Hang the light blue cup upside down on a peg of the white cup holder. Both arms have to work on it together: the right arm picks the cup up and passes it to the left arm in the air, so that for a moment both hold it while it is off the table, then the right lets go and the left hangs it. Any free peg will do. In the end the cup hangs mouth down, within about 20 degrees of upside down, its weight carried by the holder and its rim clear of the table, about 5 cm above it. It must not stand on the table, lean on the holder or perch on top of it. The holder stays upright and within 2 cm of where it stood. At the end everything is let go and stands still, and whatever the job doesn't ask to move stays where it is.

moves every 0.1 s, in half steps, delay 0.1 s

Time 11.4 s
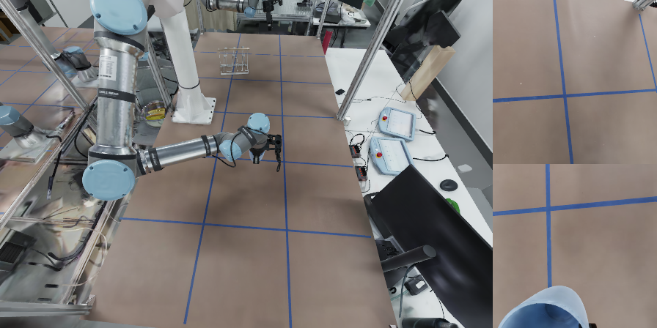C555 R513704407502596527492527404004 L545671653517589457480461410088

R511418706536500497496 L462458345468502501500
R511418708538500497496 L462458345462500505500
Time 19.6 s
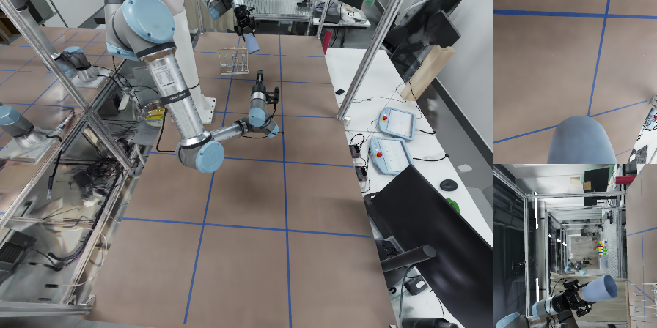C555 R519657505509494599500600506038 L507664613536579450592460503061

L458554666546436560490
L456554666546434560490
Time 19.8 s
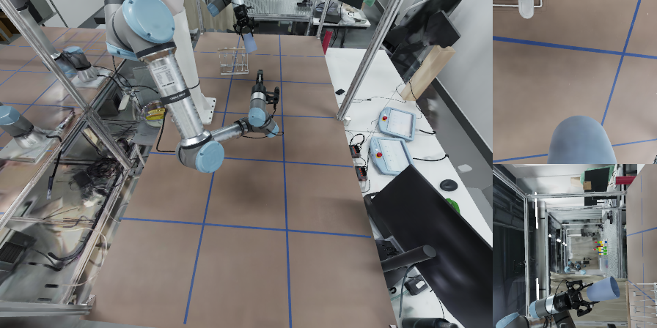C555 R519657505509494599500600506038 L505667623531587462595471512061

L456552660544436558490
L458550656542438557490
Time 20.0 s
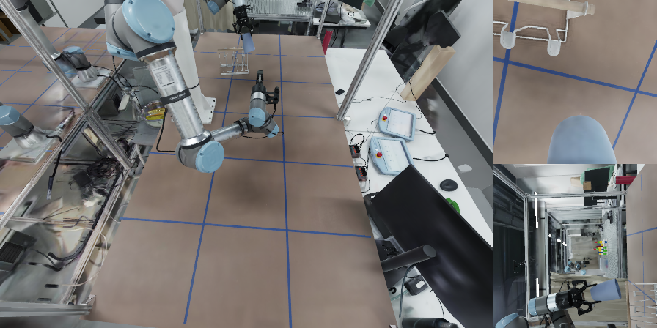C555 R519657505508494599500600506038 L502671633524594475596482522061

L463540631536446549490
L468534613531454541490
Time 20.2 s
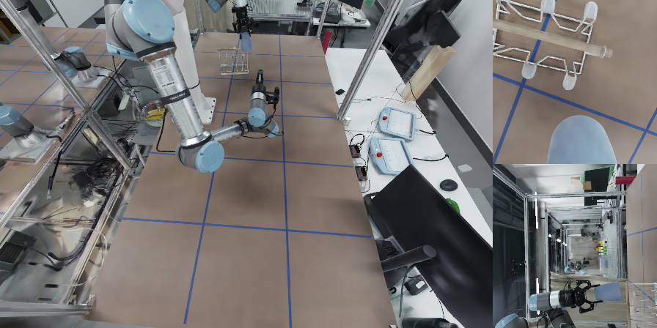C555 R519657505508494599500600506038 L500674642515598486594491533061

L477524581523466529490
L484516555515476519490
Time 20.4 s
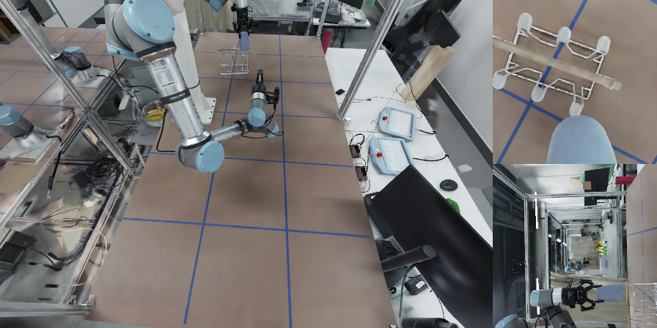C555 R519657505508494599500600506038 L498677649506600494591497542061

L491508532508486512490
L495504518504492506490
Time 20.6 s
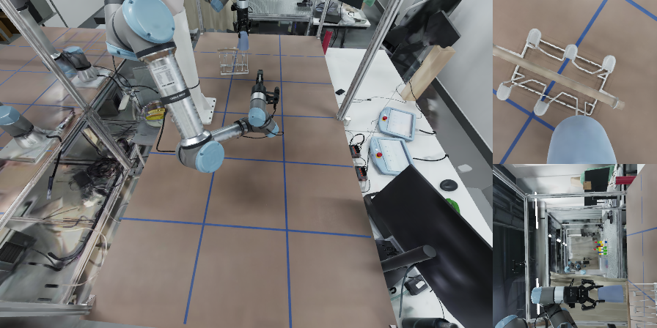C555 R519657505508494599500600506038 L497678653502600498588499547061

L498500510
L498500506
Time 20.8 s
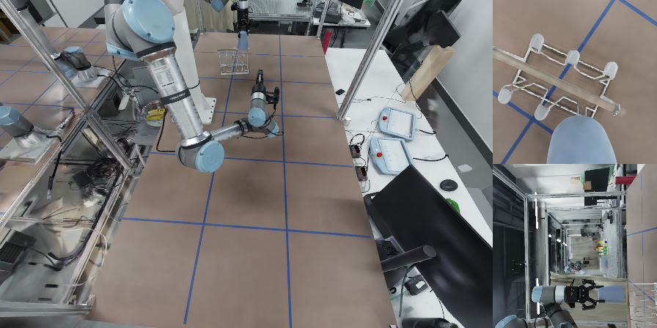C555 R519657505508494599500600506038 L496678654500600499587500549061

hold
hold
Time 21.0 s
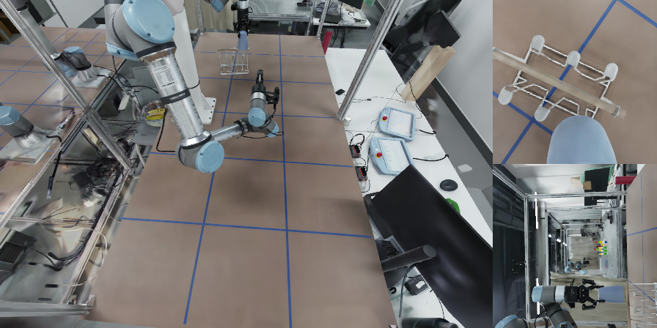C555 R519657505509494599500600506038 L496678654500600499587500549061

hold
L500502500
L500506498
L500532494
L500556490502502498490
L500590490
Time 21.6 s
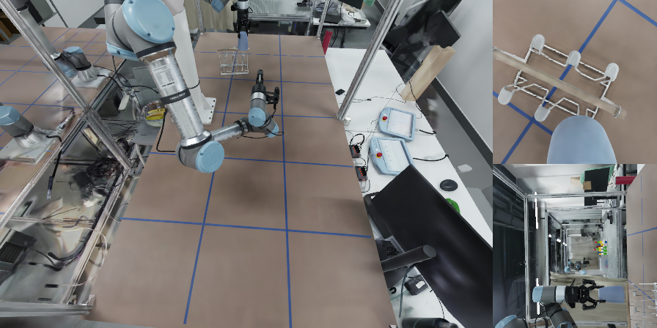C555 R519657505509494599500600506038 L496680654500600499587500549061

L500614492
L500634494
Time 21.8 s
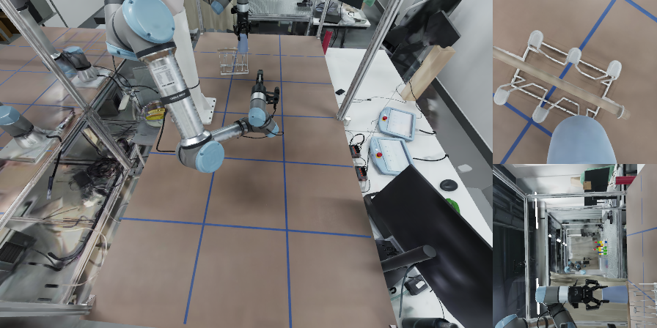C555 R519657505509494599500600506038 L496684654500600500587500549061

L500646498
L500644500
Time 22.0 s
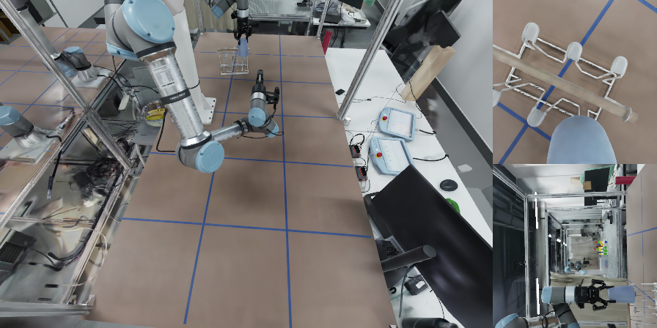C555 R519657505509494599500600506038 L496692653501600500587499548061

L498640500
L498616500
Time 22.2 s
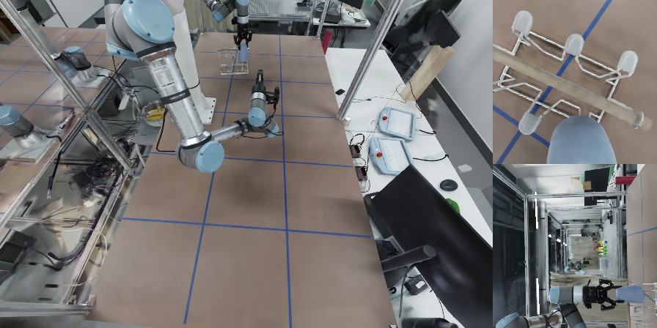C555 R519657505509494599500600506038 L496701653501600500588499548061

L498594500
L500566498
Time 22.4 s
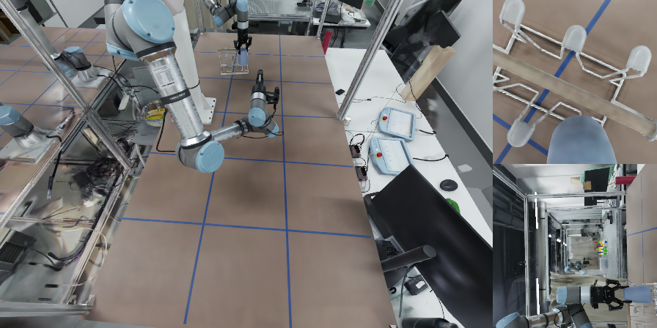C555 R519657505509494599500600506038 L496709653501600500587499548061

L500544498
L500524498
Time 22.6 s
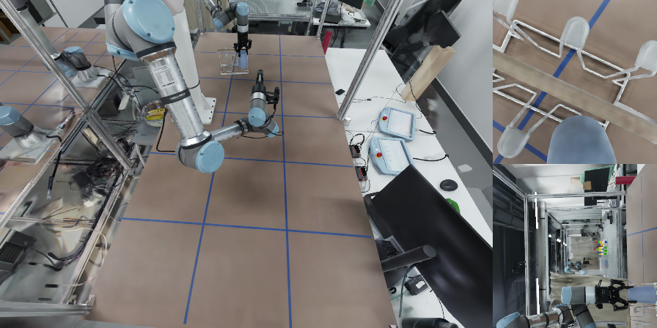C555 R519657505509494599500600506038 L496713653501600500587499548061

L502514498
L502506498
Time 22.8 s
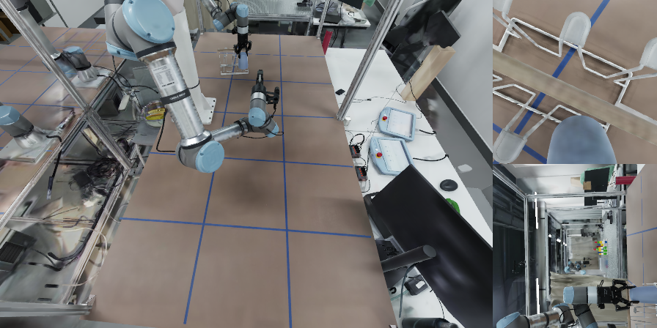C555 R519657505509494599500600506038 L496715653501600500587499548061

hold
hold
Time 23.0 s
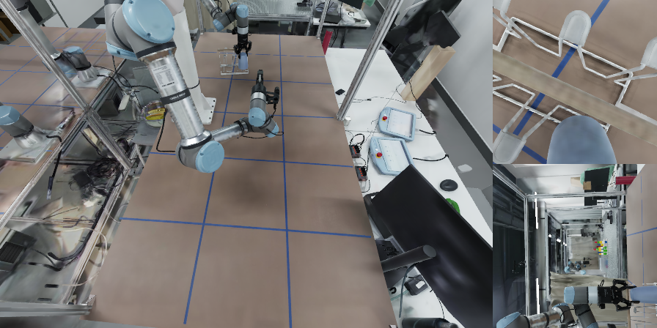C555 R519657505509494599500600506038 L496715653501600500587499548061

hold
L500500498500500500514
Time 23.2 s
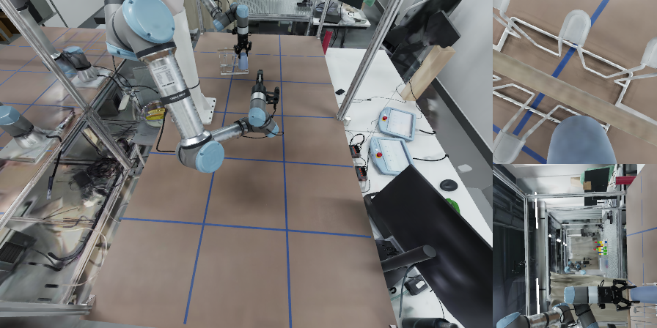C555 R519657505509494599500600506038 L496715653501600500587499548061

L500500498500500500513
L500502500500500500513
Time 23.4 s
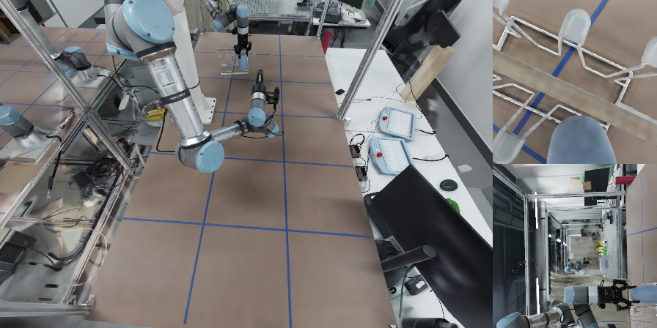C555 R519657505509494599500600506038 L496715653501600500587499548061

L500502500500500500513
L500498500500500500513
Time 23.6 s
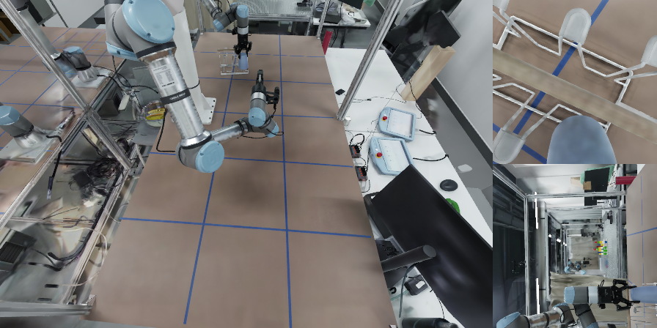C555 R519657505509494599500600506038 L496716653501600500587499548067

L500494500
L500472500
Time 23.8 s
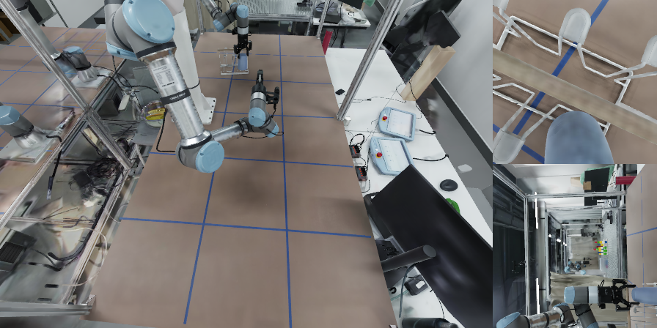C555 R519657505509494599500600506038 L496716653501600500587499548074

L500450500
L498410500
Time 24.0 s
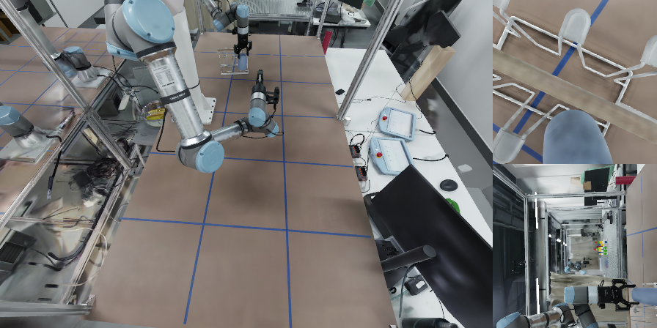C555 R519657505509494599500600506038 L496715653501600500587499548074

L498378502
L498362502
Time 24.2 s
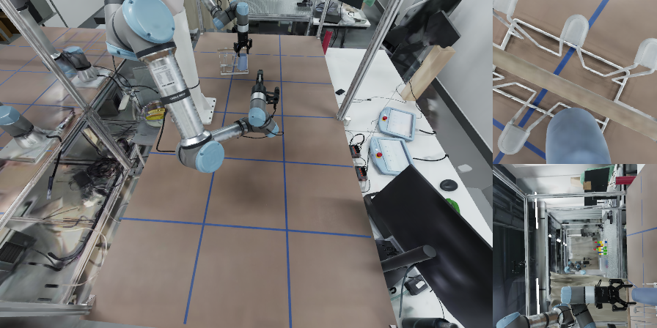C555 R519657505509494599500600506038 L496710653501600500588499548074

L498358502
L496384502
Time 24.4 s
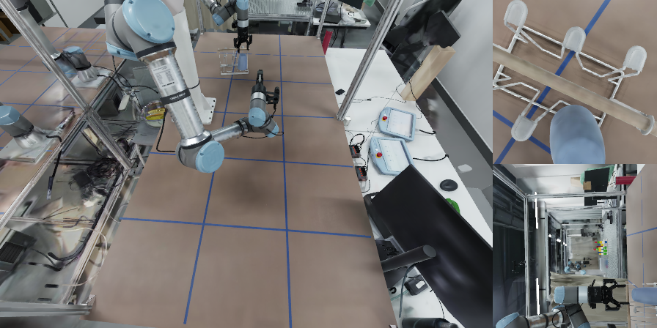C555 R519657505509494599500600506038 L496702653501600500588499548074

L496414502
L498446500
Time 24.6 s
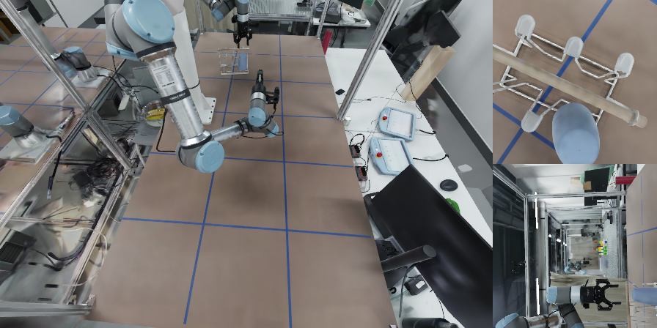C555 R519657505509494599500600506038 L496695653501600500587499548074

L498468500
L498482500
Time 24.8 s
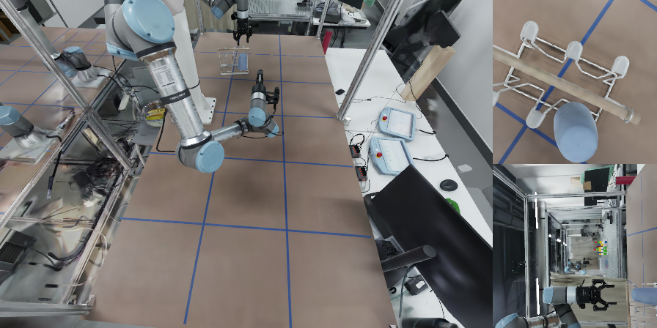C555 R519657505509494599500600506038 L496691653501600500587499549074

L500490500
L500494498
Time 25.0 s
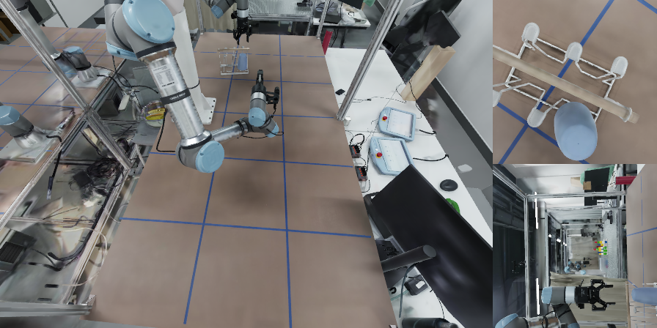C555 R519657505509494599500600506038 L496690653501600500587499549074

hold
hold
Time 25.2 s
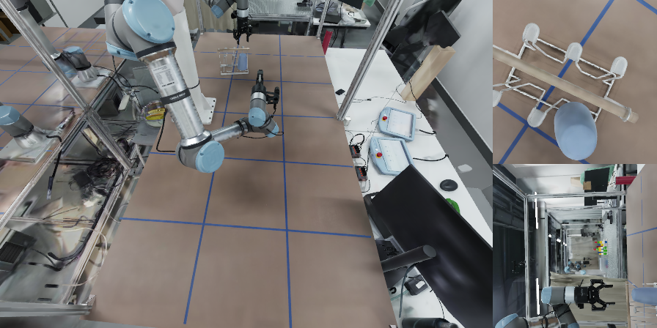C555 R519657505509494599500600506038 L496690653501600500587499549074

hold
hold
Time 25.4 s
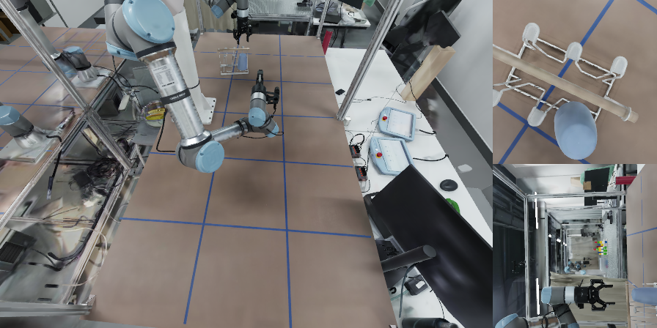C555 R519657505509494599500600506038 L496689653501600500587499549074

hold
hold
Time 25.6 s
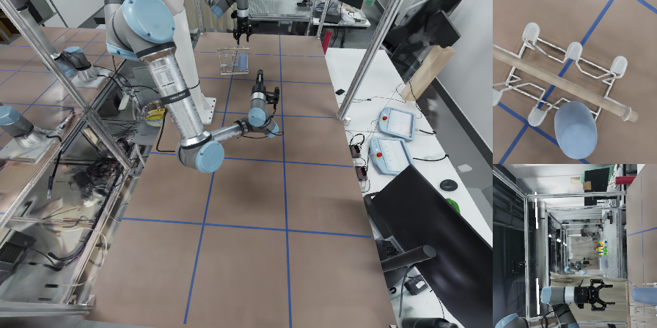C555 R519657505509494599500600506038 L496689653501600500587499548074

hold
hold
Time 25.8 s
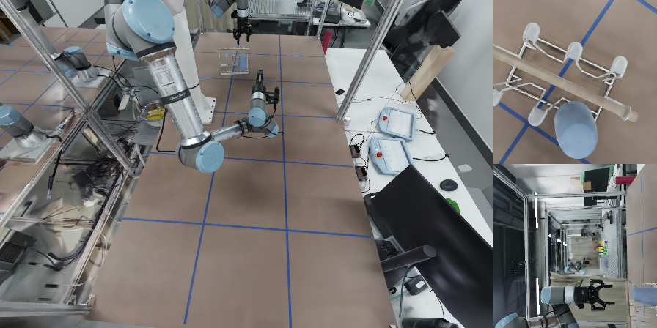C555 R519657505509494599500600506038 L496689653501600500587499548074

hold
hold
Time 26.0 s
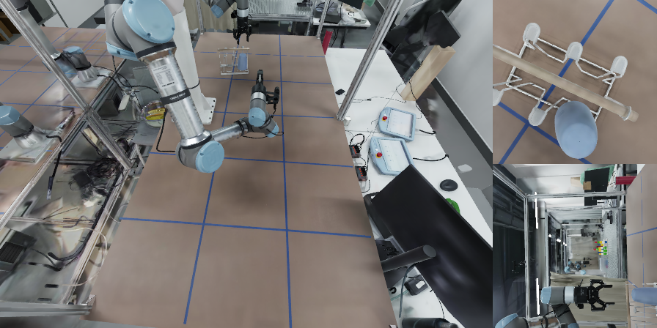C555 R519657505509494599500600506038 L496689653501600500588499548074

hold
hold
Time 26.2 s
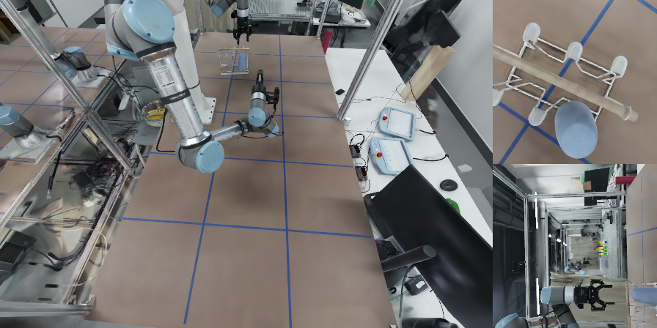C555 R519657505509494599500600506038 L496689653501600500588499548074

hold
hold
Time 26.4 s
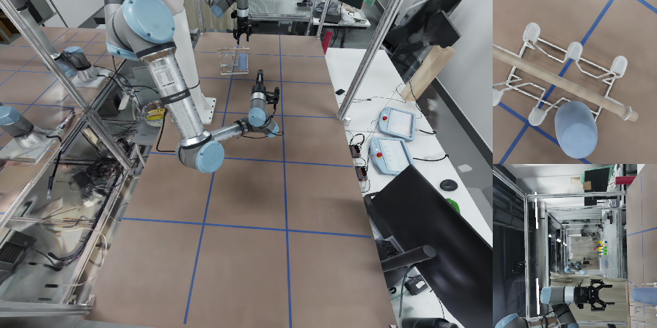C555 R519657505509494599500600506038 L496689653501600500588499548074

done
